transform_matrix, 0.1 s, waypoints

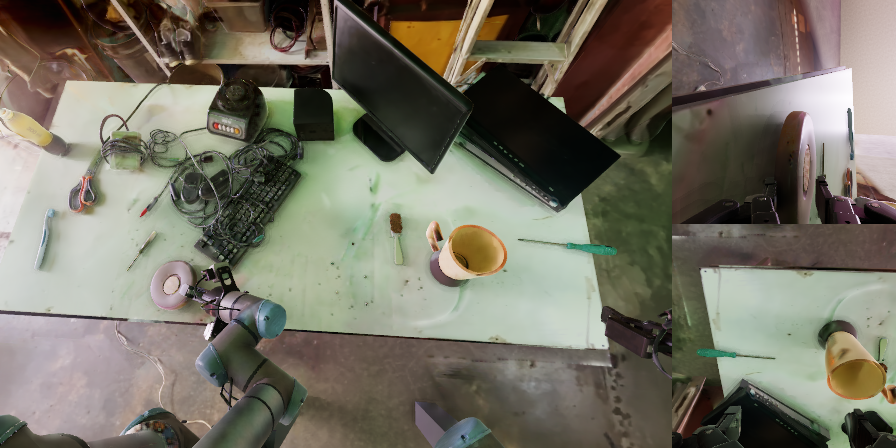R 376 -366 416, 48 0 -88, 0 100 0, 88. L 403 483 51, 22 85 -48, 13 46 88, 34. Camera 321 58 948, 31 5 -95, 6 -100 -3
right matrix: -0.879 -0.002 0.476 0.376 -0.002 1.000 0.002 -0.366 -0.477 0.001 -0.879 0.416; gripper: 0.088
left matrix: -0.967 0.127 0.219 0.403 0.253 0.464 0.849 0.483 0.006 0.877 -0.481 0.051; gripper: 0.034

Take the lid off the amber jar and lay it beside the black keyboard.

left matrix: -0.965 0.162 0.207 0.404 0.263 0.597 0.758 0.485 -0.001 0.786 -0.618 0.041
